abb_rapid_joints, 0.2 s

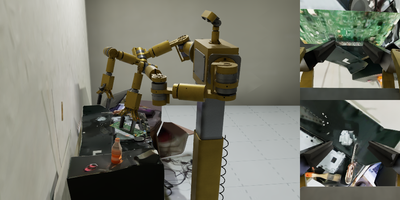R joints -26 69 65 -55 38 97 -12, 627 -232 85, 22 17 -96, 59 -81 -1, 91. L joints 3 102 4 -56 -73 99 55, 479 124 77, 25 24 -94, -68 74 1, 75. Camera 509 1776 864, -10 -93 -34, -99 10 0
T_ROB_R: MoveAbsJ [-25.8,68.7,64.6,-55.3,37.8,97.4,-12.0], vmax, fine, tool0;
T_ROB_R: g_MoveTo 91.0;
T_ROB_L: MoveAbsJ [2.8,101.9,4.3,-55.6,-73.1,98.8,55.4], vmax, fine, tool0;
T_ROB_L: g_MoveTo 75.1;

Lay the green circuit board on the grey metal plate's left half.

T_ROB_R: MoveAbsJ [-26.3,72.6,64.5,-47.1,35.5,89.9,-16.7], vmax, fine, tool0;
T_ROB_L: MoveAbsJ [2.4,103.8,6.1,-54.2,-71.7,93.5,67.8], vmax, fine, tool0;
T_ROB_L: g_MoveTo 34.0;
